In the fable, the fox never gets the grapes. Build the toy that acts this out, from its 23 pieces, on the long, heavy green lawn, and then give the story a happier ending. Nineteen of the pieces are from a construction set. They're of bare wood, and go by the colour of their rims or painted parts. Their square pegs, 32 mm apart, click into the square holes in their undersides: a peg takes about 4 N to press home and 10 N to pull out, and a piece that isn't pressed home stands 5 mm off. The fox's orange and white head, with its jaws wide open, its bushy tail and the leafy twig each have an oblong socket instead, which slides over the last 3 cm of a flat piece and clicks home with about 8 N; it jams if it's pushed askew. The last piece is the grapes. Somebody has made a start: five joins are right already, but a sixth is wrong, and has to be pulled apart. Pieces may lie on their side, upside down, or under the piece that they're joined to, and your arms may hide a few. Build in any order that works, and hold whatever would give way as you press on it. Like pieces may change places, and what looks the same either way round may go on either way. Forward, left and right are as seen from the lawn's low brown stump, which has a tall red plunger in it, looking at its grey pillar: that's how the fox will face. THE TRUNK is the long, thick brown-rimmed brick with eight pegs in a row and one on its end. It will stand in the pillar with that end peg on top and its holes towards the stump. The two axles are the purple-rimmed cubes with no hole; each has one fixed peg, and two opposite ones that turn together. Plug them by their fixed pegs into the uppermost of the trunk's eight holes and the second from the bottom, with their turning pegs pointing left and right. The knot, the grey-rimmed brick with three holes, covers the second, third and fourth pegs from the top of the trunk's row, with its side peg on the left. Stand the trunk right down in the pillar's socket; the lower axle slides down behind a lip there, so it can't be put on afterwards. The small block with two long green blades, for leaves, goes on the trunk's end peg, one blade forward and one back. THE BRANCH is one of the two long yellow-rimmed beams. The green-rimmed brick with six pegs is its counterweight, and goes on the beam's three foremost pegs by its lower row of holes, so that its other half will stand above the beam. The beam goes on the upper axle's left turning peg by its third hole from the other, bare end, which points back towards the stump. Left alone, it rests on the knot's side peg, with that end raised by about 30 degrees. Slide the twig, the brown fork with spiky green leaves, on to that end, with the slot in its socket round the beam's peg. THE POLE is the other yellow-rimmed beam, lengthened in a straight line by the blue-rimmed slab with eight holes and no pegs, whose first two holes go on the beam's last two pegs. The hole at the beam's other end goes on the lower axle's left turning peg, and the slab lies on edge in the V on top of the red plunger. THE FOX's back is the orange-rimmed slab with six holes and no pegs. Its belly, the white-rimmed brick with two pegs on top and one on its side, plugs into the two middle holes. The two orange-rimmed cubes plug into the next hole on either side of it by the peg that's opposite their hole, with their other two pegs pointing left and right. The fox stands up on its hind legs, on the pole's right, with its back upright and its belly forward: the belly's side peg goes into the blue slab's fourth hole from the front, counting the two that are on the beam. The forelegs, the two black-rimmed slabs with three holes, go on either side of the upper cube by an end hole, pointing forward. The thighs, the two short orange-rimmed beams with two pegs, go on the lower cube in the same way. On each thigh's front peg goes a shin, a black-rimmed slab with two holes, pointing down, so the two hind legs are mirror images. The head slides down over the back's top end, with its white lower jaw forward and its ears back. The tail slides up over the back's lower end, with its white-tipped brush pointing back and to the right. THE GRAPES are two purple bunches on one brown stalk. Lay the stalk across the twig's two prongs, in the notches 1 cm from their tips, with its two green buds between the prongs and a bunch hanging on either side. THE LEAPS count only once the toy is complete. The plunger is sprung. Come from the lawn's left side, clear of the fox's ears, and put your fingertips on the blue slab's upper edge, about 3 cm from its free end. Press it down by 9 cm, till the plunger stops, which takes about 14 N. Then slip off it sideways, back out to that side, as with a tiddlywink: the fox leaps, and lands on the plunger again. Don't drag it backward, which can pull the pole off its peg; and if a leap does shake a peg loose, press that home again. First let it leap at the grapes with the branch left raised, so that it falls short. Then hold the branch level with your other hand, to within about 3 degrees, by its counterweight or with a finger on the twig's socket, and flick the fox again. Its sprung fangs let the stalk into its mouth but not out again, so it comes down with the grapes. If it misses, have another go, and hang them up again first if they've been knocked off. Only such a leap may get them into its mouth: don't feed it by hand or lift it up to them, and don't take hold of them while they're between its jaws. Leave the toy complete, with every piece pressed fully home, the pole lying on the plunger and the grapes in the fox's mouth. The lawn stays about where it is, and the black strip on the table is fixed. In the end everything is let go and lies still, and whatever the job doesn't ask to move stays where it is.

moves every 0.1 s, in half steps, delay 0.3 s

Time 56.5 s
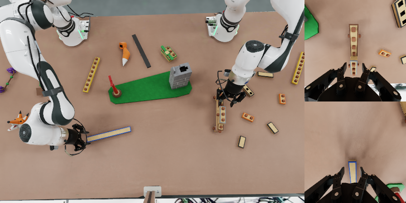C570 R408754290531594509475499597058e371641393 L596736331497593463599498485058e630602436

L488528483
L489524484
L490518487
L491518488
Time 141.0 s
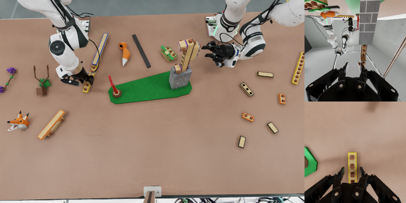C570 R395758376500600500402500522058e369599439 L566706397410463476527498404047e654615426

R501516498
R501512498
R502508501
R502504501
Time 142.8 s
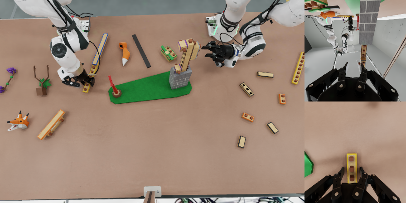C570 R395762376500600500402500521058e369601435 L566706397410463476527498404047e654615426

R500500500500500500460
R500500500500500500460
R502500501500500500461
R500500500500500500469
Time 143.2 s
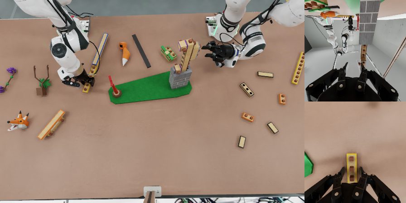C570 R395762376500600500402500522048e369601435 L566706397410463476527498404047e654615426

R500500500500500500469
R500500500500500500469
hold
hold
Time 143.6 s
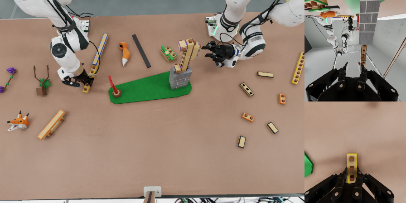C570 R395762376500600500402500522032e369600435 L566706397410463476527498404047e654615426

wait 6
R502484501
R502466501
R504440498499498502490
R508414496498496503490
R524382491493490510490
R538358486486484515490
R550344483480476520490
R556340479476474525490
R556344479475472526490
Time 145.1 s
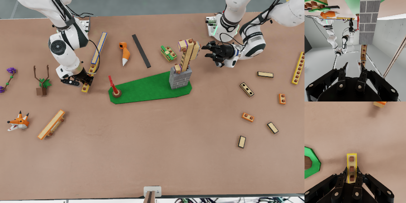C570 R397753373498600497402498519032e369598443 L566706397410463476527498404047e654615426

R555348476474472528490
R556354472474470528490
R557356470474470528490
R562364474474470531490
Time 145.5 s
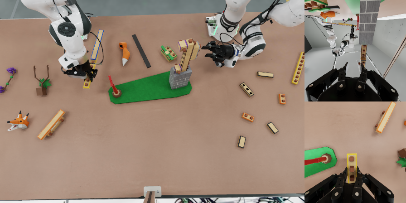C570 R406734369490599486401491507032e368595459 L566706397410463476527498404047e654615426

R567370477473468532490
R572396487473468532490
R575418496473468530490
R552448501480478523490
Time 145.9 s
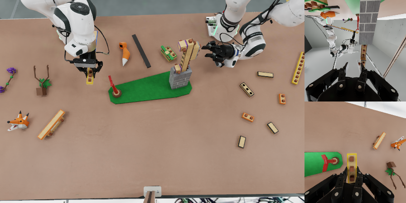C570 R418711364480592467403476491032e368595471 L566706397410463476527498404047e654615426

R551462505482478524490
R556464505480476527490
R572462504474472531490
R585464506474470531490
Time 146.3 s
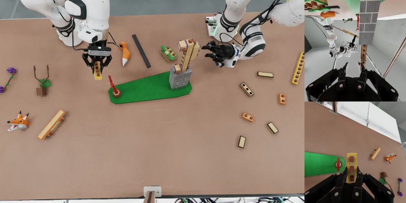C570 R430700363475584451409462481032e370595474 L566706397410463476527498404047e654615426

R591468505474468531490
R592468501476468532490
R591470498476470532490
R592470497474470531490
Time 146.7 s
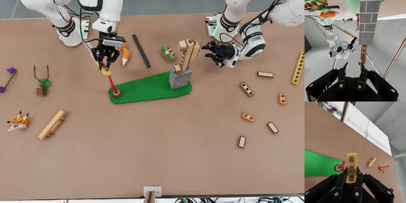C570 R441695365474571435420447474032e372595473 L566706397410463476527498404047e654615426

R594470498476470529490
R596472499476470529490
R594470501476470532490
R595470503474470531490
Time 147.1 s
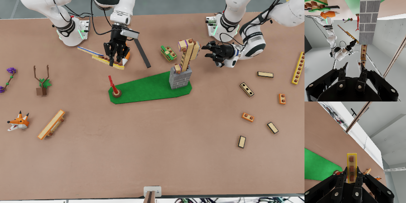C570 R455690366477556420434431470032e376596468 L566706397410463476527498404047e654615426

R597476507474470531490
R597482510474470531490
R592502517477474530490
R589520521480476530490
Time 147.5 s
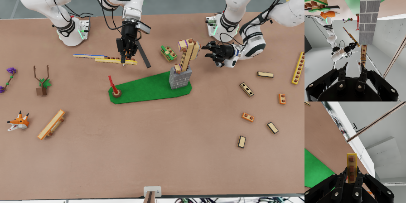C570 R470685367486539409451417472032e380597458 L566706397410463476527498404047e654615426

R567526517486484525490
R561536518486484525490
R560538517485484526490
R555534516484486525490
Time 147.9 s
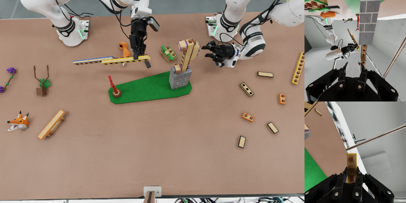C570 R484685371497525403465409477032e386601447 L566706397410463476527498404047e654615426

R559540521484486525490
R562542524482486527490
R565546523481486528490
R545532513486492522490
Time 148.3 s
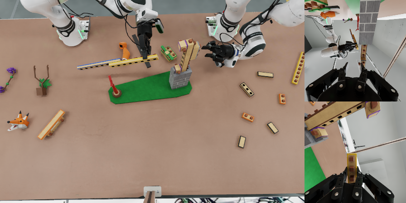C570 R493692376507517402475405482032e393607439 L566706397410463476527498404047e654615426

R545534513486492522490
R549534514483490522490
R552534517480488523490
R539526511484494521490
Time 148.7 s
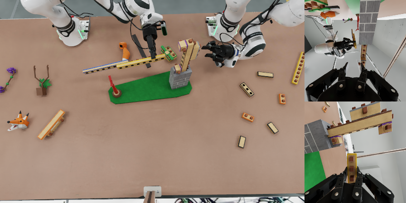C570 R503700381515510402484402487032e402614434 L566706397410463476527498404047e654615426

R535526506486496519490
R533518499486496519490
R532514494487496518490
R526510492487498518490
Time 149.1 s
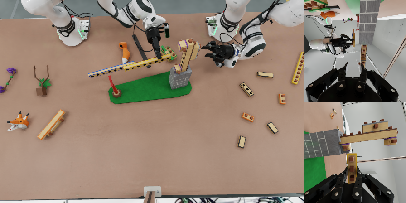C570 R510707385523505403491401493032e409620432 L566706397410463476527498404047e654615426

R519504492489502514490
R514498485490504513490
R513494480492504511490
R510492473492504511490
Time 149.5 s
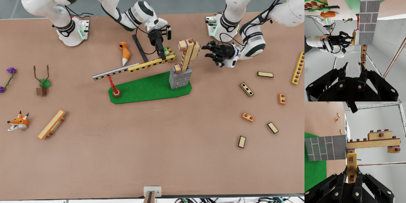C570 R515712386528502404496400497032e413625431 L566706397410463476527498404047e654615426

R513490472492502511490
R515490474493502510490
R514490478493502510490
R513490482496502509490
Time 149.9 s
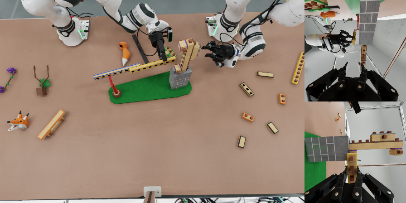C570 R517713385529501404498400499032e415627431 L566706397410463476527498404047e654615426

R511488488496502509490
R512488491496502509490
R510488493496502509490
R510488493496502509490
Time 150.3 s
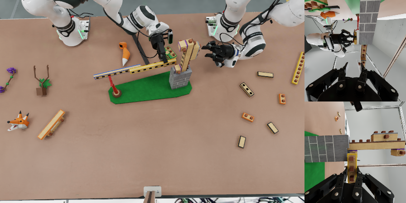C570 R517714383529499404498400500032e415628430 L566706397410463476527498404047e654615426

R510486493496502509490
R510486493496502509490
R510486493496502509490
R510486493496502509490
R510486493496502509490
R511486496497502508490
R508488499497500508490
R509488502
R508490506
R508488506
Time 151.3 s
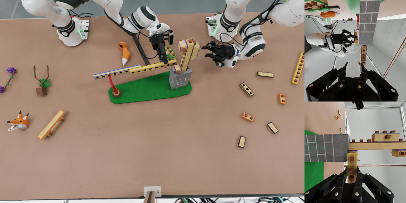C570 R518714381528499404500400501032e415629430 L566706397410463476527498404047e654615426

R508488506
R508488506
R508488506
R508488506
R506490505
R506490505
R506490505
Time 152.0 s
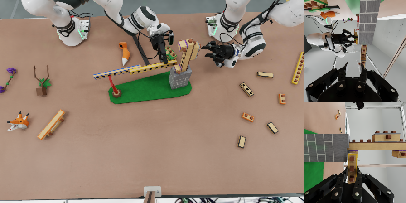C570 R518714381527499404501400501032e415629430 L566706397410463476527498404047e654615426

R506490505
R506490505
R506490505
R506490505
R506490505
R506490505
R506490505
R506490505
R506490505
R506490505
R506490505
R506490505
R506490505
R506490505
R506490505
R506490505
R506490505
R506490505
R506490505
R506490505
R506490505
R506490505
R506490505
R506490505
R506490505
R506490505
R506490505
R506490505
R506490505
R506490505
R506490505
R506490505
R506490505
R506490505
R506490505
R506490505
R506490505
R506490505
R506490505
R506490505
R506490505
R506490505
R506490505
R506490505
R509490504500496503490
R511490506499494504490
R512488504499492504490
R515488504501488506490
R515488504501488506490
R516488505501486506490
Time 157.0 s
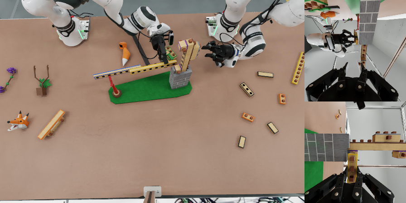C570 R518714381528499404502400502032e415629430 L566706397410463476527498404047e654615426

R515486506501486506490
R516484509499488504490
R514482511499488504490
R513482512500488503490
R513482512500488503490
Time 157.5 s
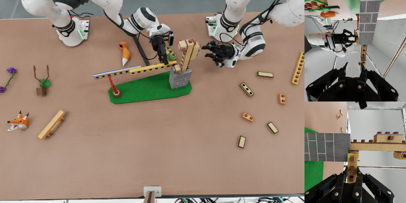C570 R518714380528500404504400501032e415629429 L566706397410463476527498404047e654615426

R513482512500488503490
R513482512500488503490
R513482512500488503490
R513480512499488502490
R513480512499488502490
R513480512499488502490
R514480511499488502490
R514480511499488502490
R514480511499488502490
R513480512499488502490
R513480512500488503490
R513480512500488503490
R513480512500488503490
R513480512500488503490
R513480512499488502490
R513480512499488502490
R513480512499488502490
R513480512499490502490
R514480511499490502490
R514480511499490502490
R514480511499490502490
R514480511499490502490
R514480511499490502490
R514480511499490502490
R514480511499490502490
R513480512499490502490
R514480511499490502490
R513480512499490502490
R514480511499490502490
R513480512499490502490
R513480512499490502490
R513480512499490502490
R513480512499490502490
R514480511499490502490
R513480512499490502490
R513480512499490502490
R513480512499490502490
R513480512499490502490
R513480512499490502490
R513480512499490502490
R513480512499490502490
R513480512499490502490
R513480512499490502490
R513480512499490502490
R513480512499490502490
R513480512499490502490
R513480512499490502490
R513480512499490502490
R513480512499490502490
R513480512499490502490
R513480512499490502490
R513480512499490502490
R516480509499484502490
R517480508499478502490
R517480508499478502490
R517480508500482500490
R517478508500486500490
R517476508500488497490
R517476508500488497490
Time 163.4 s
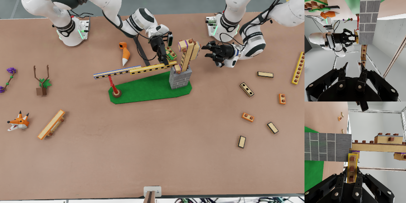C570 R518715380532500405506400502032e414628428 L566706397410463476527498404047e654615426

R517476508500488497490
R517476508500488497490
R517476508500488497490
R517476508500488497490
R517476508500488497490
R517476508500488497490
R517476508500488497490
R517476508500488497490
R514476515500488497490
R512476521500488497490
R510476530500488497490
R509476534500488497490
R507476538500488497490
R508476533500488497490
R509476532500490497490
R512478521500490497490
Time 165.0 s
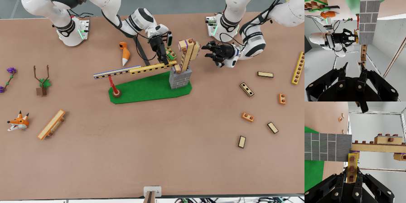C570 R518715381533500406506400502033e414628429 L566706397410463476527498404047e654615426

R512478514500490497490
R513478512500490497490
R513478510500490497490
R515478506500490497490
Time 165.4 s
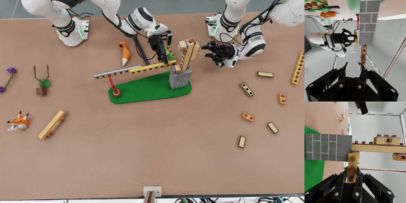C570 R518715382534500406506400502033e413627429 L566706397410463476527498404047e654615426

R515478506500490497490
R515478506500490497490
R515478506500492497490
R515478506500492497490
R515478506500492497490
R515478506500492497490
R515480506500490497490
R515480506500490497490
R514480508500490497490
R514480508501492496490
R514480508501492496490
R514480508501492496490
R514480508501492496490
R510476510501492496490
R504474511501492496490
R496464509501492496490
R488456506501492498490
R481452506501492498490
R473450502501492498490
R470452500500494500490
R466456499
R467464498
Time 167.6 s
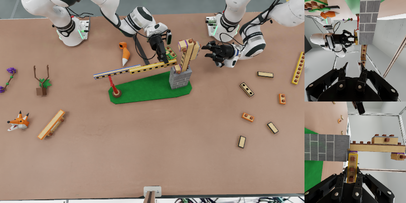C570 R518712382535500406505400502033e412625430 L566706397410463476527498404047e654615426

R468472496
R469476494
R468478493
R469478492
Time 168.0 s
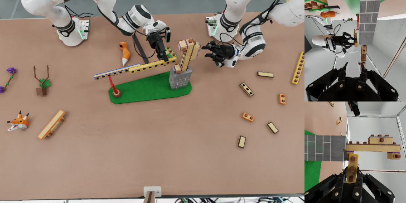C570 R518709382538500407504400502034e410622431 L566706397410463476527498404047e654615426

R469478492
R469480492
R469480492
R469480492
R469480492
R469480492
R469480492
R472484491
R478500496
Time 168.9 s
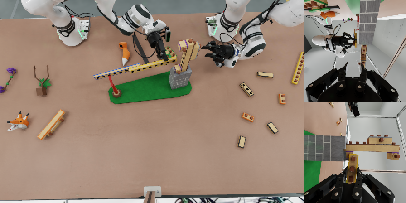C570 R518708383538500408504400502034e409621431 L566706397410463476527498404047e654615426

R487514500506502499490
R495522504507502498490
R500524503508504496490
R502524501508504496490
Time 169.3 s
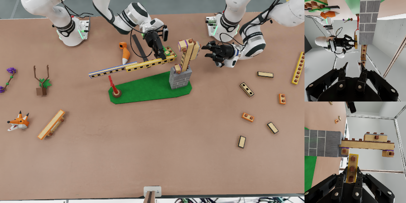C570 R514703381539497408506400506034e406617433 L566706397410463476527498404047e654615426

R502522501508504496490
R500522500508504496490
R500522500508504496490
R500522500508504496490
R500522500508504496490
R500522500508504496490
R501520498506504495490
R503518500506504495490
R504516498504502495490
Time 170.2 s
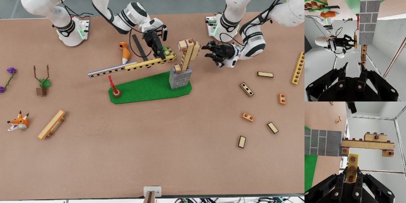C570 R514704382539498408507400505034e405616433 L566706397410463476527498404047e654615426

R504516498504502495490
R504514498
R504514498
R504514498
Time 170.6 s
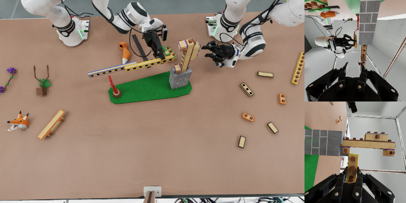C570 R513704382539499408507400504034e405616433 L566706397410463476527498404047e654615426

R504514498
R504514498
R505514496
R505510496
R505506496
R505500496
R505498496
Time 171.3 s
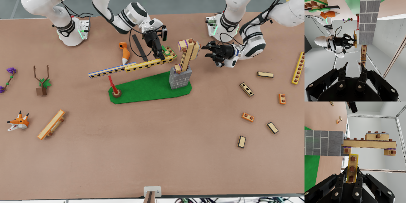C570 R513706382539500408505400502034e406617433 L566706397410463476527498404047e654615426

R505498496
R504498498
R504498498
R504498498
R504498498
R504498498
R504498498
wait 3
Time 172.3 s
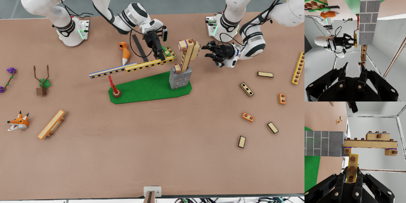C570 R514706382538500408505400502034e406617433 L566706397410463476527498404047e654615426

hold
hold
R502498504
R502498504
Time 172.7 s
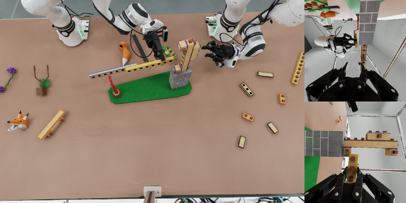C570 R514706381538500407504400502034e406618432 L566706397410463476527498404047e654615426

R505500504499498504490
R506502502500494507490
R506504502502492511490
R509506502502490514490
R510506500504488515490
R510502497502486517490
